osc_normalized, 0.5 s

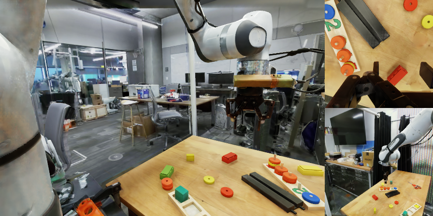R 592 -82 185, 0 0 -100, -51 86 0, 62. Camera 43 -293 366, 64 74 -20, 76 -65 -3

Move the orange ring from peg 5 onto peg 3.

[0.291, -0.276, -0.162, 0.004, 0.005, 0.168, -0.46]
